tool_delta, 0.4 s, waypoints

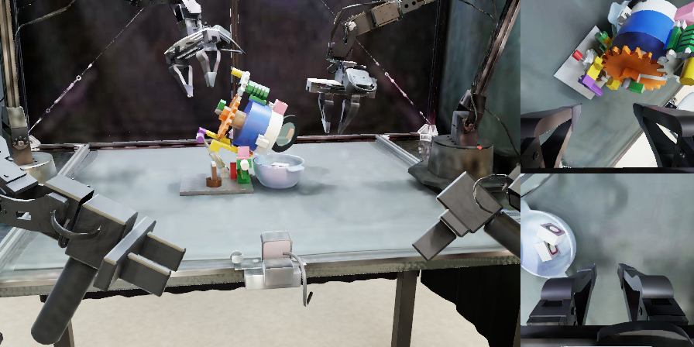R 167 236 1114, -12 99 -3, 98 12 17, 23. L -133 152 1115, 24 92 -32, 72 -39 -58, 58. Camera 369, 0 30 95, 100 0 0

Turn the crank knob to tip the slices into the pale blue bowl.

R500500500500500500501 L498546458511527551501
